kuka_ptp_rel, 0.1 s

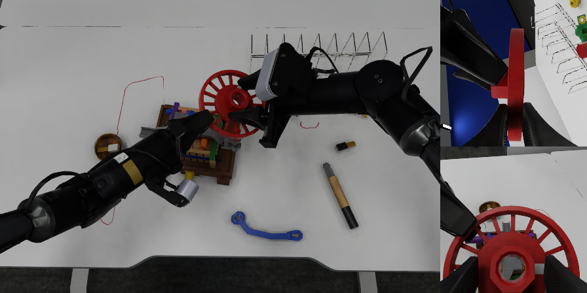R joints 15 95 -71 61 50 -91, 349 -35 260, 25 80 -54, 96 -26 6, 54. L joints -36 86 -32 19 -45 95, 314 27 247, 66 -74 -12, 16 29 -94, 12. Camera -7 -10 853, 42 1 -91, 2 -100 -1

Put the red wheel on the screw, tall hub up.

R: PTP_REL {A1 0.01, A2 0.02, A3 -0.04, A4 -0.04, A5 0.00, A6 0.06}
R: GRIP(53.5)
L: GRIP(0.0)
